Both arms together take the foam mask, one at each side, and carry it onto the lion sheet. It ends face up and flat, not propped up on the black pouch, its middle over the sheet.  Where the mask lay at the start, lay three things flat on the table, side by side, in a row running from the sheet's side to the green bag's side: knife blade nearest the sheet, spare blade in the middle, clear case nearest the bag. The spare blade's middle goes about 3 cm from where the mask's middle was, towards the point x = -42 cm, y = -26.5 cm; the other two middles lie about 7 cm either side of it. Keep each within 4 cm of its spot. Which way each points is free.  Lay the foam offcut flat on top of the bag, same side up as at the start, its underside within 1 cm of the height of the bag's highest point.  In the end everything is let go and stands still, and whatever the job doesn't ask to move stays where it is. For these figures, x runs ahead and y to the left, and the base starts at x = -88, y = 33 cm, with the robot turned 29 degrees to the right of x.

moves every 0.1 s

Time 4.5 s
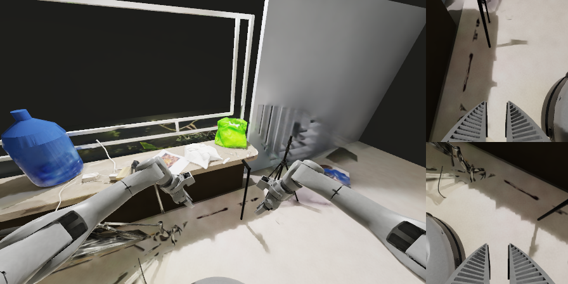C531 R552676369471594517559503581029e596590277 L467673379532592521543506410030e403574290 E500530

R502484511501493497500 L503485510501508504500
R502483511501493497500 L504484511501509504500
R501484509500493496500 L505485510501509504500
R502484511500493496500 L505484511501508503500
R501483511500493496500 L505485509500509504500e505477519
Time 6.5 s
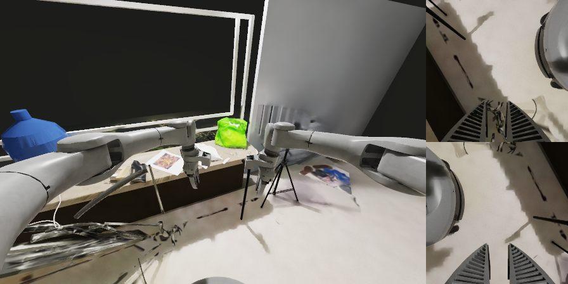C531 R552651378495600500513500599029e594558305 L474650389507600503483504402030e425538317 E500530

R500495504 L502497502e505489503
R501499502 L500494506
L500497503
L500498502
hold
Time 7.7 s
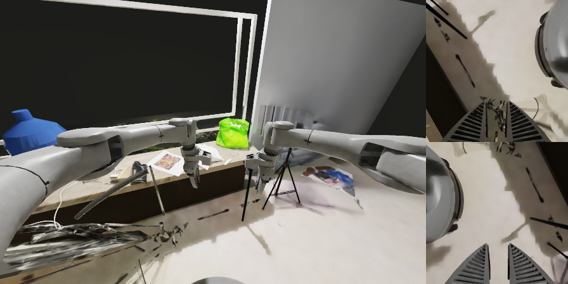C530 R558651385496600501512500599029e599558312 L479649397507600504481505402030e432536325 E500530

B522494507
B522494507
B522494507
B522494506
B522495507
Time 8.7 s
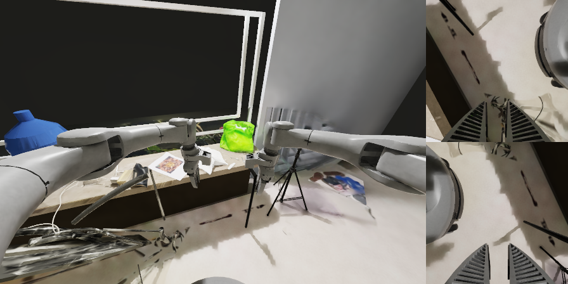C531 R557651380496600501513500599029e598558306 L478649392507600504481505402030e430536320 E500530

B521494506
B521494507
B521494507
B522494507
B522495507
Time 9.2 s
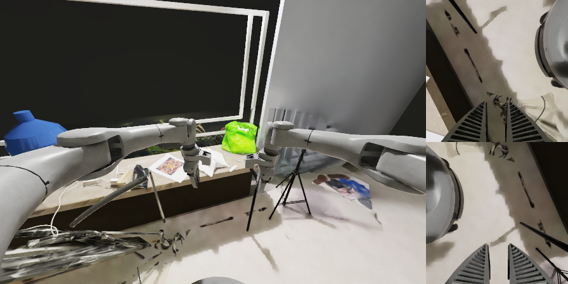C531 R556654379496600501512500599029e598561306 L477652391507600504482505402030e430539318 E500530

B522495507
B522495507
B522494507
B521494506
B521494507
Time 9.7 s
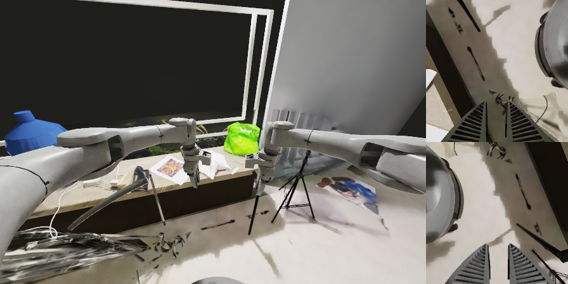C530 R554654382496600501512500599029e595561309 L475652393507600504481505402030e428539321 E500530

B521494507
B522494507
B522494507
B522494506
B522494506
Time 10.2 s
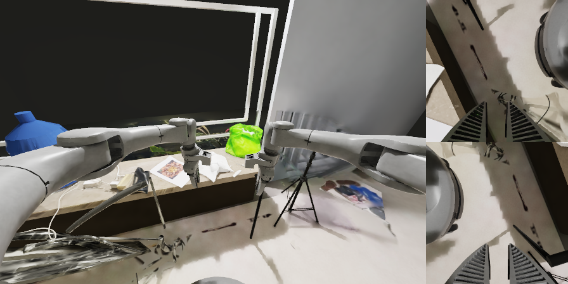C530 R556653380496600501512500599029e598560307 L477651391507600504482505402030e430538319 E500530

B522494506
B521495507
B521495507
B521495507
B521494507
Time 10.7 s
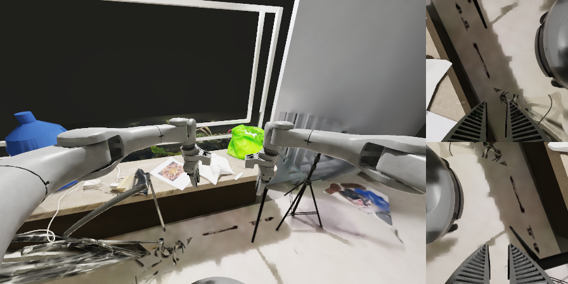C530 R555651382496600501512500599029e597558309 L476649393507600504482505402030e429536321 E500530

B522494507
B522494507
B522494507
B522494506
B521494506
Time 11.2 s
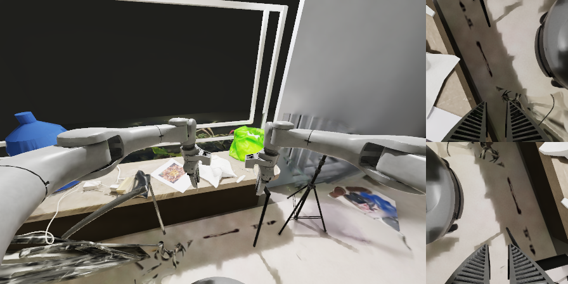C531 R558651378496600501513500599029e599558305 L480649391507600504480505402030e431536319 E500530

B521494507
B521494507
B521494507
B522494507
B522494507
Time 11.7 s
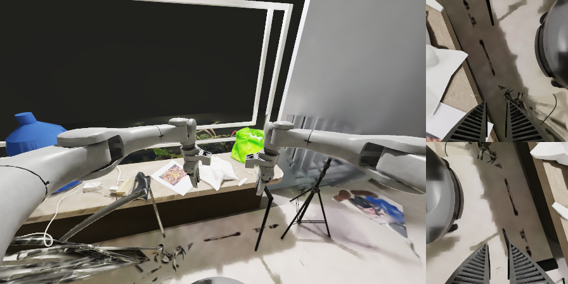C531 R554650383496600501512500599029e596557310 L475649394507600504482505402030e428535322 E500530

B522494507
B522494506
B521494506
B521494506
B521495507
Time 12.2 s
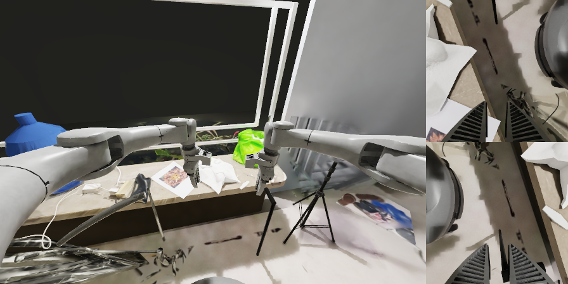C530 R559654379496600501513500599029e600561306 L481652392507600504481505402030e433539320 E500530

B521495507
B522495507
B522494507
B522494507
B522494507
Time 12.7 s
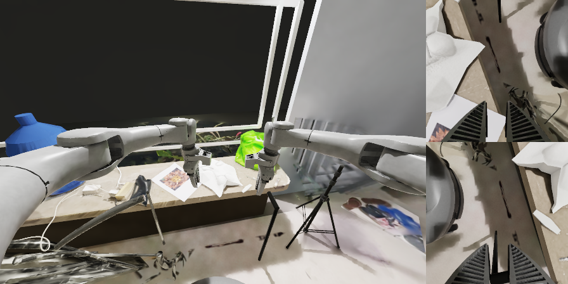C530 R557650381496600501514500599029e598557307 L479648394507600504480505402030e430535322 E500530

B521494507
B521494506
B521494506
B521494506
B522494507
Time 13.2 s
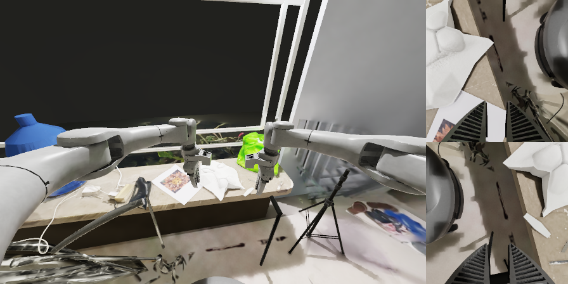C530 R558651381496600501512500599029e599558308 L479650393507600504481505402030e432536321 E500530

B522494507
B522494507
B521495507
B521495507
B521495507
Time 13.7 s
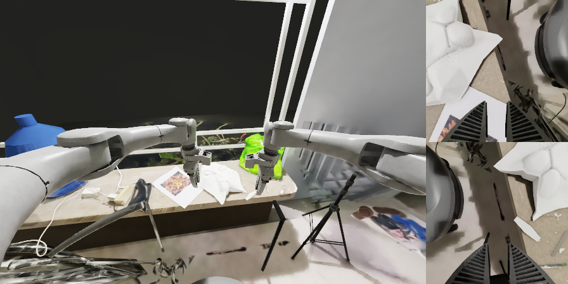C530 R563649380496600501513500599029e604556307 L484647392507600504480505402030e436534320 E500530

B521495507
B522495506
B522495506
B522495506
B522496507
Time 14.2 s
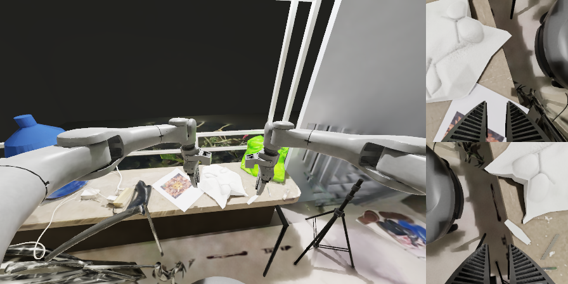C530 R557652381496600501512500599029e599559308 L478650392507600504482505402030e431537319 E500530

B522496507
B517497505
B512498503
B507499501
hold
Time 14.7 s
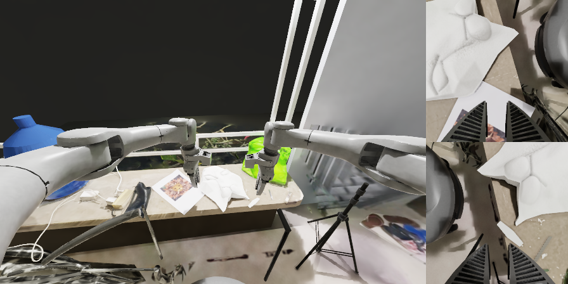C530 R558652378496600501513500599029e600559305 L480650390507600504481505402030e432537318 E500530

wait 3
B507500502
B512499504
B517498506
B520497507
B521497507
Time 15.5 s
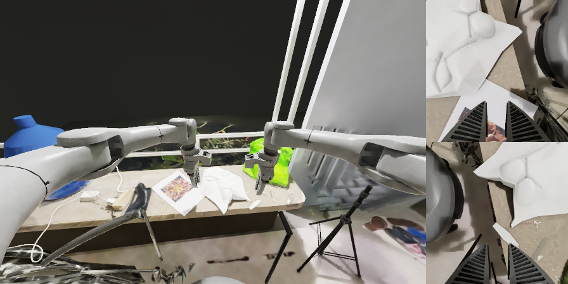C530 R557652382496600501512500599029e599559308 L479651393507600504481505402030e431537321 E500530

B522497506
B522498506
B522498506
B522498507
B522498507
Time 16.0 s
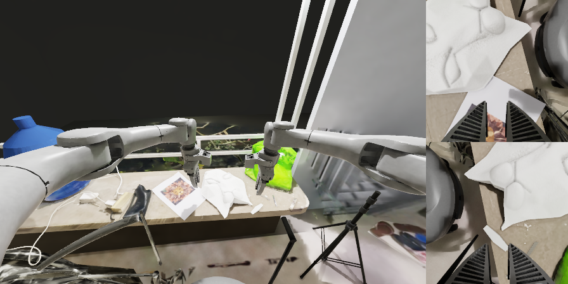C530 R559650387496600501513500599029e601557314 L481648399507600504481505402030e433535327 E500530

B522498507
B522498506
B522498506
B522498506
B522497507
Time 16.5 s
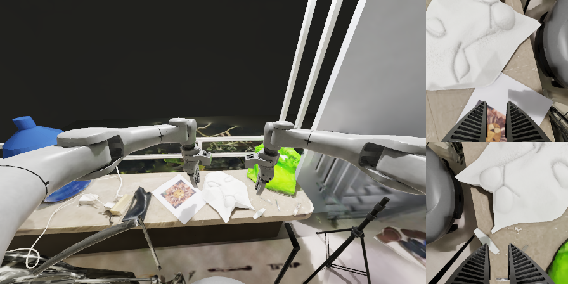C530 R558650380496600501512500599029e599557307 L479648392507600504481505402030e432535320 E500530

B522497507
B522497507
B522498506
B522498506
B522498507
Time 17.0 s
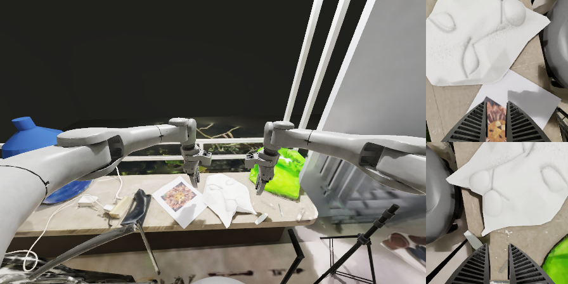C530 R557651385496600501513500599029e598558312 L479649397507600504480505402030e430536326 E500530

B522498507
B522497507
B522497506
B522497506
B522498506
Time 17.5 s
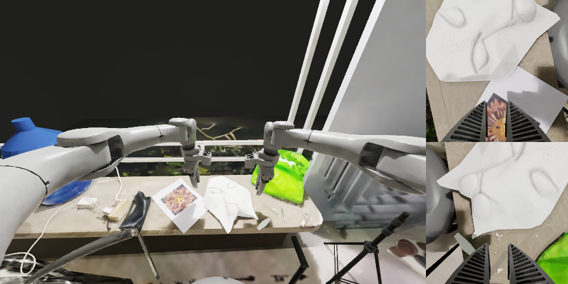C530 R555654384496600501513500599029e596561311 L477652396507600504481505402030e429539324 E500530

B522498507
B522498507
B522498507
B522498507
B522497506
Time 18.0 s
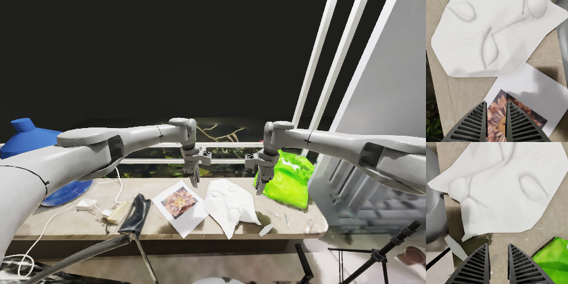C530 R556650380496600501512500599029e598557307 L477648392507600504482505402030e430535319 E500530

B522497506
B517498504
B512499503
B507500501
hold
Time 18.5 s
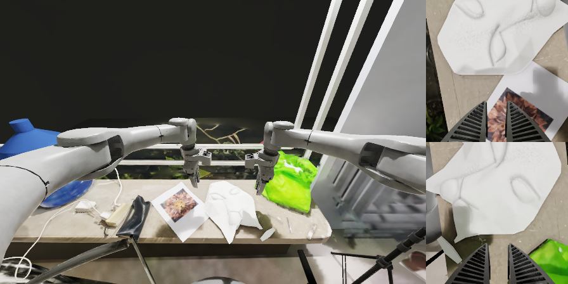C530 R558647379496600501513500599029e599554306 L480645391507600504481505402030e432532319 E500530

hold
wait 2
R500505499e500499500
R501519496499499500500e500497501
R504533495499497500500e500495502
R508538498e500492502
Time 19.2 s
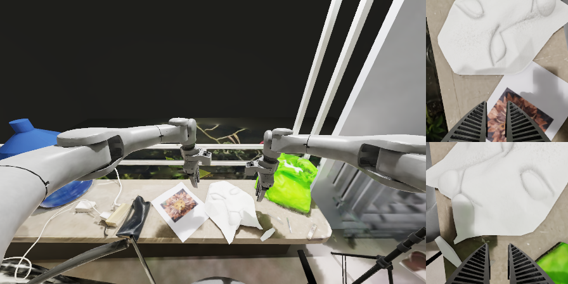C530 R560658376496600498511502599029e600553306 L480645391507600504481505402030e432532319 E500530

R512535502501500500500e501490503
R514525508503502500500e500491503
R509512510503502500500e501493502
R503503506e500496501
R499499504
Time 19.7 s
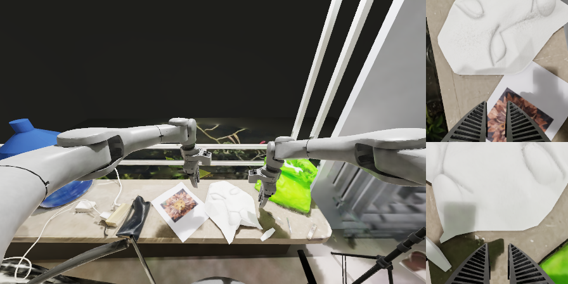C530 R564668377497600500513500599029e600550307 L480645391507600504481505402030e432532319 E500530

R499500502
hold
hold
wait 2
L505515497e509504502
L515545492499500500500e526511504
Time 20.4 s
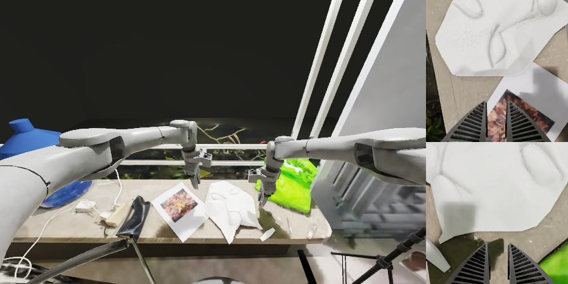C530 R564668377496600500513500599029e600550307 L481651390507600504481505402030e434533319 E500530

L519563492499499501500e539517505
L516549496e534515503
L510522498e515507501
L504505499
hold
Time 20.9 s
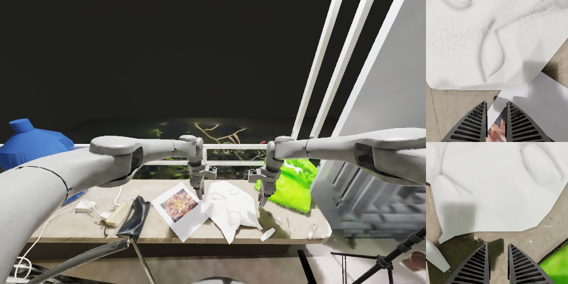C530 R564668377496600500513500599029e600550307 L486666388506600503482504402030e445538320 E500530

hold
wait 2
R500505500 L499507501
R500511501 L499512502
R499516499 L500515501
R499514498 L501513501
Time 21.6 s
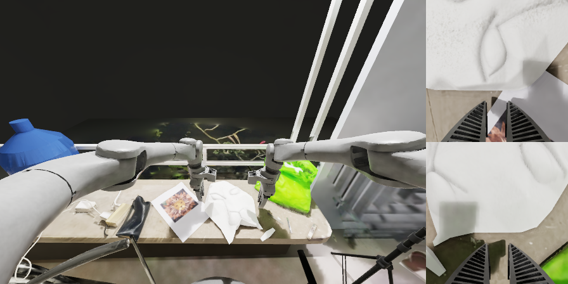C530 R564672378497600501513500599029e598552307 L485670389506600503482504402030e448541320 E500530

R499514498 L501513500
R499515499 L501514500e507506499
R499511499 L501510499e504503499
R499508499 L502508499e502501500
R499508500 L501508499
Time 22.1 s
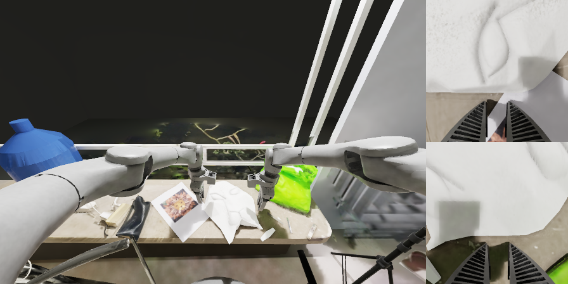C530 R564677378496600500513500599029e596555307 L485675389506600503482504402030e452544319 E500530

R498506500 L502506498e502500500
R496503500 L504503498e501497501
R493501501 L507501498e502496501
R491501501 L509499499e503496501
R492501500 L508499500e502496501
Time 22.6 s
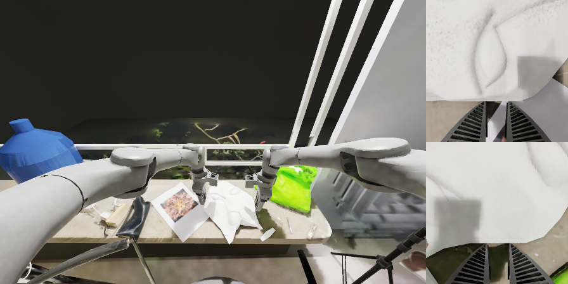C530 R561678378496600501512500599029e594556308 L488676389506600503482504402030e454545319 E500530

R493501500 L506500500
R494501500 L505501498e500496501
R495501499 L505500497e498495501
R495498498 L505496498e495493502
R495495498 L505493498
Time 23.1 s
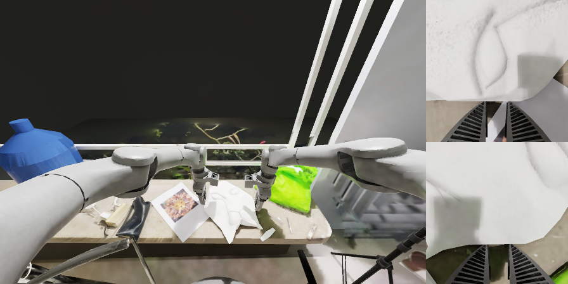C530 R561678379497600501513500599029e594556308 L488676389505600504482505402030e455544319 E500530

R495489498 L505489499
R495484499 L505486499
R495487499 L504488499e490487503
R495487499 L504488498e491486503
R495485499 L505485499
